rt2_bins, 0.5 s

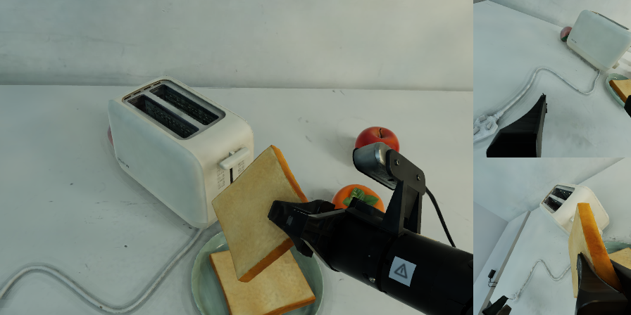R 304 -18 181, 71 60 -37, 26 -71 -65, 13. L 168 279 116, 91 -10 -41, 3 -96 29, 100. Camera 30 53 512, 74 -4 -67, -2 -100 3

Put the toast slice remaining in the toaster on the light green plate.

0 133 132 100 123 139 124 255 128 128 128 128 128 128 0
